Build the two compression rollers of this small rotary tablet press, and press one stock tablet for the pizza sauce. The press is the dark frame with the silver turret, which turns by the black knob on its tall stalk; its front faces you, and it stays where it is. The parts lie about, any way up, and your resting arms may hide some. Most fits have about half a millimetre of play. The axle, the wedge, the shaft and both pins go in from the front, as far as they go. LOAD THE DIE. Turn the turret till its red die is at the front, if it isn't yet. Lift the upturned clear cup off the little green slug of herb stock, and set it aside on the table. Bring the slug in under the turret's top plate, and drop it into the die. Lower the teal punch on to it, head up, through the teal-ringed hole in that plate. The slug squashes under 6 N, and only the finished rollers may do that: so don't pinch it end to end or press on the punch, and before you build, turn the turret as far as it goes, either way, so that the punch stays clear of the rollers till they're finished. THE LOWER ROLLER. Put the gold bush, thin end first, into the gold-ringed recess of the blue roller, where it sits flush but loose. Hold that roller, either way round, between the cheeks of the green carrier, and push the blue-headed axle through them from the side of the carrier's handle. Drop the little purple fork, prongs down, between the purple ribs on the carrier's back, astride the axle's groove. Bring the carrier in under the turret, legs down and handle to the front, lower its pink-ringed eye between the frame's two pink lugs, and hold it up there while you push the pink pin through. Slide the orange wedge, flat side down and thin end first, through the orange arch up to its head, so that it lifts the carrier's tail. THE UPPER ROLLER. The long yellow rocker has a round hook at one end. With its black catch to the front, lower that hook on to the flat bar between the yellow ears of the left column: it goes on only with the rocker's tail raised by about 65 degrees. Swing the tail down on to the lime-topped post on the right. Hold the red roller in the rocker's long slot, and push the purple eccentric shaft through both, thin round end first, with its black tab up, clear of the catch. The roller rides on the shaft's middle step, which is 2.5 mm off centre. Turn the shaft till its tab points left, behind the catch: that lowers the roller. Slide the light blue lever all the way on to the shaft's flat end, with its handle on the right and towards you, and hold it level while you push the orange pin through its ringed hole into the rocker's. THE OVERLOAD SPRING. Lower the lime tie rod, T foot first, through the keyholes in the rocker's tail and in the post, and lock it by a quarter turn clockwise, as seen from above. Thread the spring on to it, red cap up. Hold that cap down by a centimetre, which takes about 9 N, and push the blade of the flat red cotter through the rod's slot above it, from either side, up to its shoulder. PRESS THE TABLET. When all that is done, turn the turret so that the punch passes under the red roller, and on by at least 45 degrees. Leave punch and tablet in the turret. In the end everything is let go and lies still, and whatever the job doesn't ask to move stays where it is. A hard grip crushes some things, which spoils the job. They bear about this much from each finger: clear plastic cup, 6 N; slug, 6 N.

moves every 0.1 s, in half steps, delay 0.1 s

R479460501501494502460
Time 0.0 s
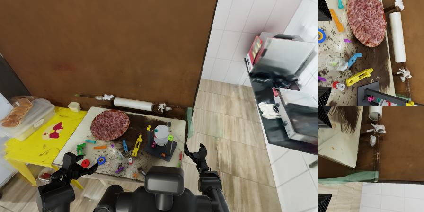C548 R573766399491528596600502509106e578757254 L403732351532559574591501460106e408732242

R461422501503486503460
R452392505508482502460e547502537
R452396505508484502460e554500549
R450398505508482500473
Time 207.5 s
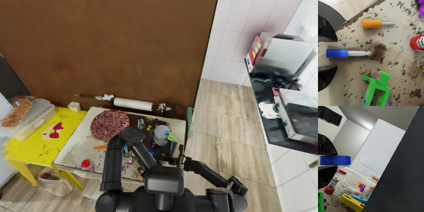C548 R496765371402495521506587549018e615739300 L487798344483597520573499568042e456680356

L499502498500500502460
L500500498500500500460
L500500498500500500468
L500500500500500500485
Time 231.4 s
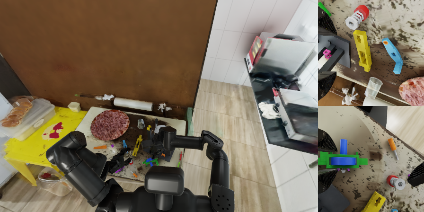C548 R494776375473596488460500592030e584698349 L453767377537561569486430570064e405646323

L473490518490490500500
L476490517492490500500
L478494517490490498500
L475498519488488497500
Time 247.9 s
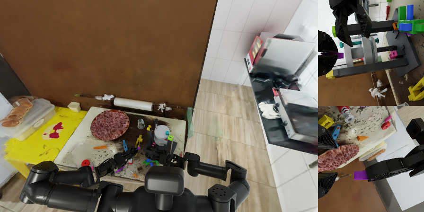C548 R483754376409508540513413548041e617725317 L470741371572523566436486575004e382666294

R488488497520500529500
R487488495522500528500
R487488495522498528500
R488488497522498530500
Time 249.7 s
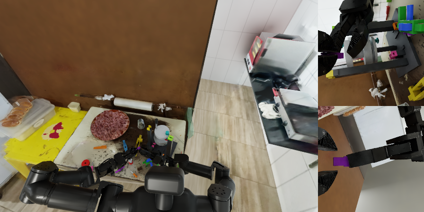C548 R473745377413464534544413522035e600736322 L470741371572523566436486575004e382666294

R490494508
R488492507
R490494508
R495496505500500500466
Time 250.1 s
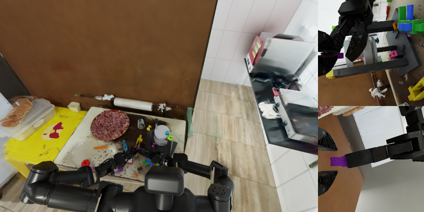C548 R471744378413464533544413522035e598736323 L470741371572523566436486575004e382666294

R497496503500500500466
R500498502500502500476
R500498502500502500486
R500498500500500500486
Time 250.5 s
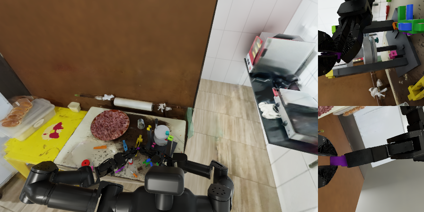C548 R470744378413464534544413522015e598736323 L469741371571524566435486575004e382666294

R500498500500500500486
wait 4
L500500500500500500514
L500500500500500500514
L500500500500500500512
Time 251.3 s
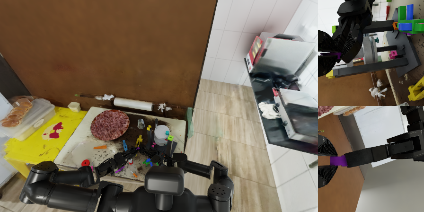C548 R470743378413464534544413521015e598736323 L470741371572523566436486575009e382666294

L498500500500500500505
hold
hold
hold
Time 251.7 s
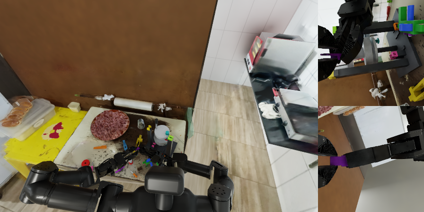C548 R470743378413464534544413521015e598736323 L470741371572523565436486575017e382666294

hold
L489498493
L481496485
L479496483
L479496483
L477494482
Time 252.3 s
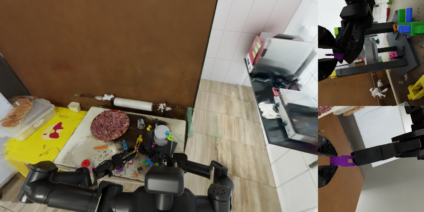C548 R470743378413464534544413521015e598736323 L467740368572523565436486576017e383663293

L475494482
L475496482
L479496485
R504508501507502487490 L489498493
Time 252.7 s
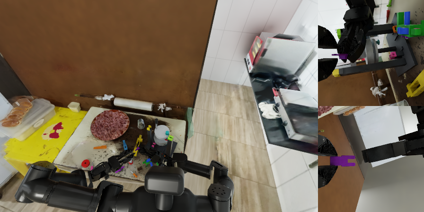C548 R470743378413464534544413521015e599736323 L462739364572523565436486576017e384659293

R508518502516504473490
R512516501520506468490
R510514500520506468490
R509514496519504470490
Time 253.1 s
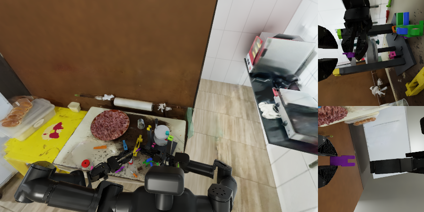C548 R472747379409478534527404511015e603733322 L462738364572523565436486575017e385658292

R511514498519504470490
R510514500520506468490
R510514500520506468490
R509514498518504467490
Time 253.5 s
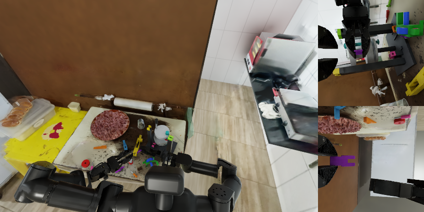C548 R474752379407495537504400497015e608729322 L462738364572523566436486575017e385658292

R511514498518506467490
R511512498519506470490e513490497
R509516496519504470490
R510516500519504470490
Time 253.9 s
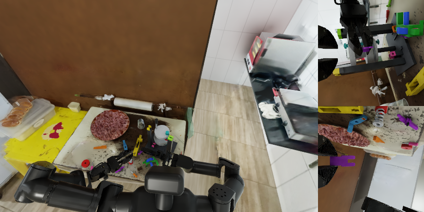C548 R476756379410513541479404484015e611726322 L462738364572523566436486575017e385658292

R510514500520506468490
R510514500520506468490
R509514498517504469490
R508516500517504469490
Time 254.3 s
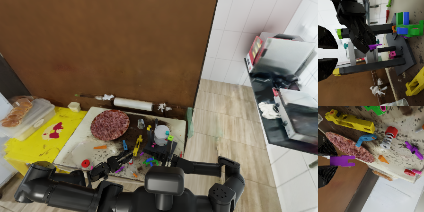C548 R478760380417528548456415473015e611724324 L462738364572523566436486575017e385658292

R504512499519504470490
R505514497519504470490
R505514497520504468490
R507516497520504468490
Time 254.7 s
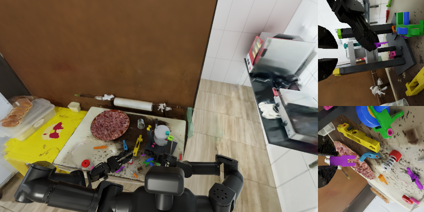C548 R481764381427540556436432465015e610722327 L462738364572523566436486575017e385658292

R505514497517504469490e480502514
R501508496510502482490
R499504498509500486490
R504510501513502478490
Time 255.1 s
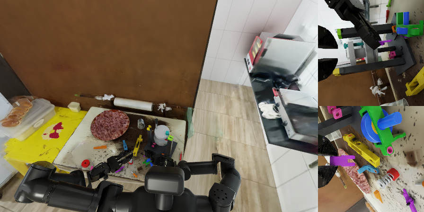C548 R482767381437546563424449461015e606722329 L462738364572523566436486575017e385658292

R502510499513502480490
R502508499510502482490
R504510499511502480490
R502506500510502482490
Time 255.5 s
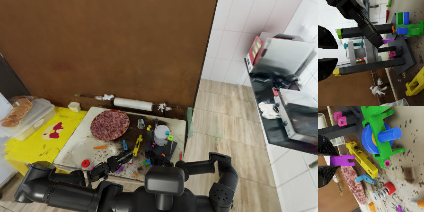C548 R484770381446549568416464460015e603722332 L462738364572523566436486575017e385658292

R502508499509502486490
R502506500509500488490
R502508499507500487490
R501504502507502487490
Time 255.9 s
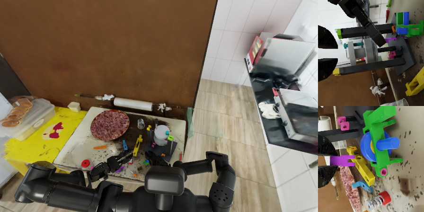C548 R485771381452551572412475459015e600722334 L462738364572523566436486575017e385658292

R500504500507500489490
R500502500506500491490
R502504500506502491490
R500502500506500493490
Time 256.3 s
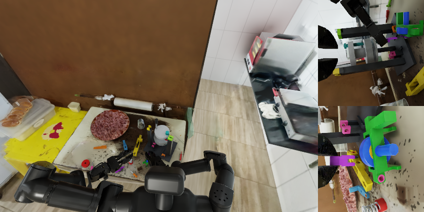C548 R485772381457551574410483460016e597722335 L462738364572523566436486575017e385658292

R500504500504500493490
R501504502506500491490
R500502500506500491490
R502504500506502491490
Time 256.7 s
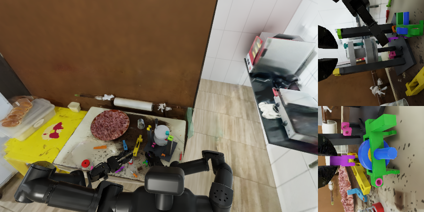C548 R486773381460551576409489460016e595722336 L462738364572523566436486575017e385658292

R502502500506500491490
R502504500506500491490
R501502502506502491490
R500504500504500491490
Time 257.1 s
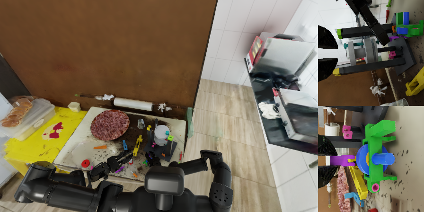C548 R486774381465550579408496461016e593722337 L462738364572523566436486575017e385658292

hold
hold
hold
hold
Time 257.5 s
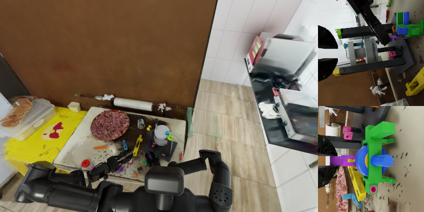C548 R486775381466550579408500461016e591722338 L462738364572523566436486575017e385658292

R500504500
R500510500502500500490
R500514500
R499512496
R499508498
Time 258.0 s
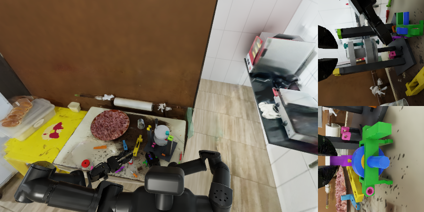C548 R487776381466550580408500461016e591723337 L462738364572523566436486575017e385658292

R498506500
hold
hold
hold
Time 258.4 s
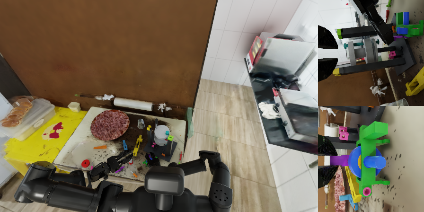C548 R487778381466550580408500461016e591723337 L462738364572523566436486575017e385658292

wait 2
R499500498
R499504498
R498506500
R500508500
R500512500
R500516500
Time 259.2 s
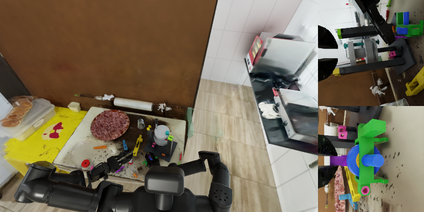C548 R486779381466549580408500461016e591724337 L462738364572523566436486575017e385658292

R500518500
R500516498
R500510498
R500510500
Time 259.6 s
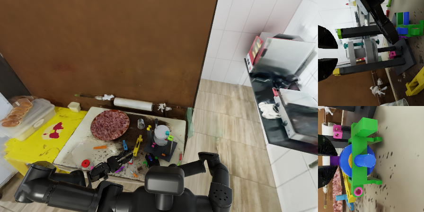C548 R486782381466549580408500461016e590725336 L462738364572523566436486575017e385658292

R500514500
R500512500
R500506498
hold
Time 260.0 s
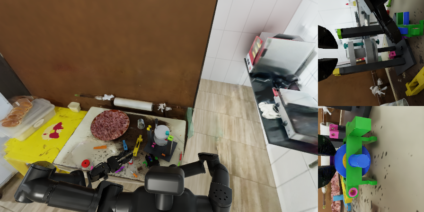C548 R486784381466550580408500461016e590726335 L462738364572523566436486575017e385658292

hold
hold
R500500500500502500514 L500500500500500500540
R500500500500502500512 L500500500500500500540
R500500500500500500510 L500500500500500500537
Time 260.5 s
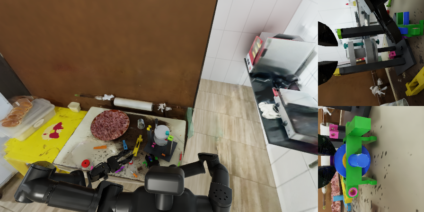C548 R486784381466550580408500461020e590727335 L462738364572523566436486575036e385658292

L500500500500500500519
L500500500500500500508
hold
hold
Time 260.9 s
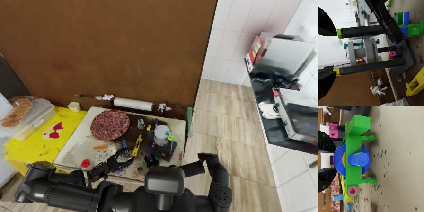C548 R486784381466550580408500461026e590727335 L462738364572523566436486575063e385658292

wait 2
R503494495
R505490487
R506490483
R506494483
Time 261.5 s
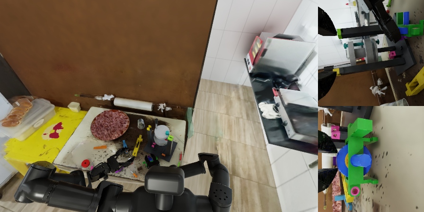C548 R487782380466549580408500461026e590726335 L462738364572523566436486575063e385658292

R505496489
R503496488
R505494489
R505496489
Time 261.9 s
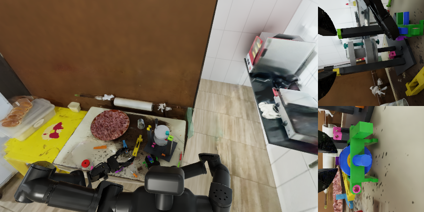C548 R488781377466549580408500461026e592726335 L462738364572523566436486575063e385658292

R504496491
R502496490
R502496490
R502498490
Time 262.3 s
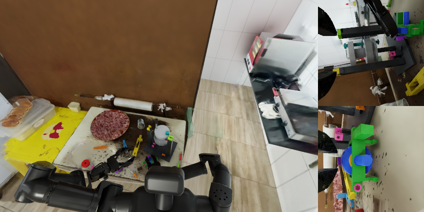C548 R488780376466549580408500461026e592726335 L462738364572523566436486575063e385658292

R504498493
R504498493
R504498493
R502500492
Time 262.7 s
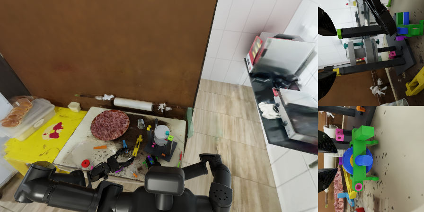C548 R489779375466549580408500461026e593726335 L462738364572523566436486575063e385658292

R501500494
R501498494
R502498492
R502498492
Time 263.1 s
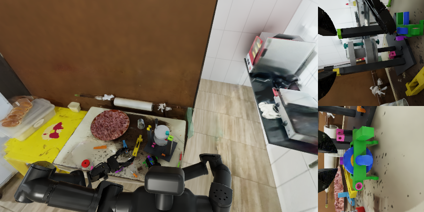C548 R489779374466549580408500461026e593726335 L462738364572523566436486575063e385658292

R503500495
R503500495
R501498494
R501498494
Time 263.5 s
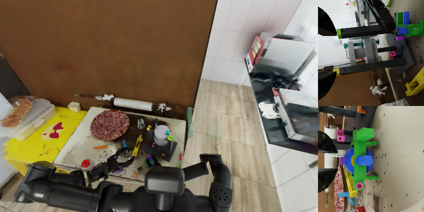C548 R490778373466549580408500461026e594726334 L462738364572523566436486575063e385658292

hold
hold
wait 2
L495504503498498501500e502498500
L483514510493494503500e501496502
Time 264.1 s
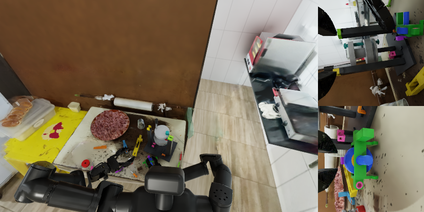C548 R490778372466550580408500461026e594725334 L461739364572524566436486575063e385658292

L467526519489488504500e503494505
L451540526484482507500e504494507
L434554528480476508500e504492509
L419562529477472509500e506490510
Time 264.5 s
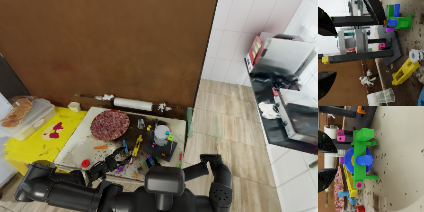C548 R490778372466550580408500461026e594725334 L453744369563532571428491569063e385656293

L406572524473468510500e507488512
L396574517469466509500e509486512
L388576507467464509500e509486514
L380576497467462511500e511486515
